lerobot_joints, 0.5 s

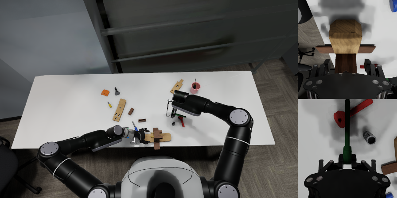R joints 102 26 -122 -82 -115 -54 -37, 454 -130 83, -1 4 -100, -95 32 3, 13. L joints -93 55 128 -114 125 -9 23, 307 49 66, 1 -71 -70, 100 1 0, 62. Camera 59 29 1159, 43 0 -90, -5 -100 -2
{"right_j1.pos": 102.4, "right_j2.pos": 26.0, "right_j3.pos": -122.5, "right_j4.pos": -81.7, "right_j5.pos": -114.9, "right_j6.pos": -54.2, "right_j7.pos": -37.0, "right_grip.pos": 20, "left_j1.pos": -92.8, "left_j2.pos": 55.5, "left_j3.pos": 128.4, "left_j4.pos": -114.1, "left_j5.pos": 124.8, "left_j6.pos": -9.5, "left_j7.pos": 22.9, "left_grip.pos": 94}

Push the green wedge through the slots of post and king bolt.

{"right_j1.pos": 97.6, "right_j2.pos": 26.7, "right_j3.pos": -113.6, "right_j4.pos": -81.3, "right_j5.pos": -74.9, "right_j6.pos": -67.9, "right_j7.pos": 3.4, "right_grip.pos": 0, "left_j1.pos": -88.1, "left_j2.pos": 53.4, "left_j3.pos": 126.3, "left_j4.pos": -112.5, "left_j5.pos": 126.0, "left_j6.pos": -9.6, "left_j7.pos": 21.4, "left_grip.pos": 96}
